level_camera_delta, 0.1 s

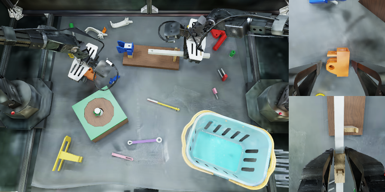R 139 760 421, -24 97 3, 10 -1 100, 18. L -237 850 388, 1 100 -1, -43 -1 -90, 61. Camera 862, -2 95 32, 100 2 0

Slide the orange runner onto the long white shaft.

R500500500500500500482 L500502499500500500501
